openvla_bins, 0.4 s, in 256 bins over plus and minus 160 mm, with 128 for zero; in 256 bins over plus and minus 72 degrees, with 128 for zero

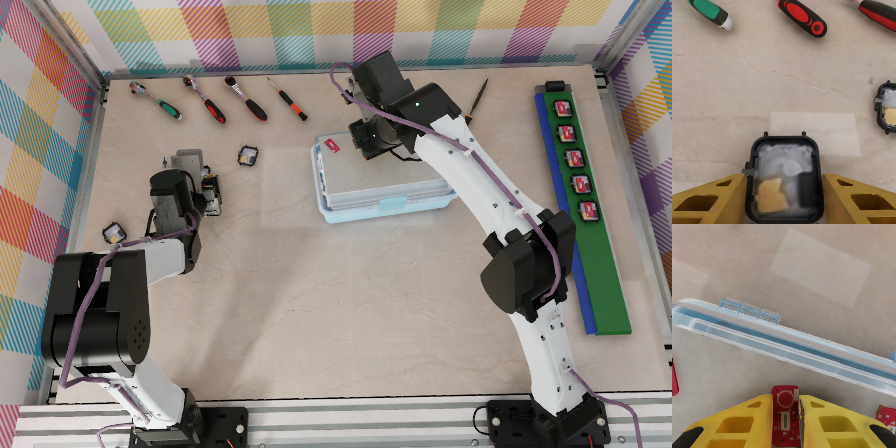R 61 -158 879, -21 -4 98, 89 -42 17, 13. L -275 -89 965, -4 -57 82, 100 -5 1, 37. Camera 902, -2 -36 -93

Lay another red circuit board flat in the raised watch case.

143 177 110 102 130 171 0 187 173 96 127 139 155 0
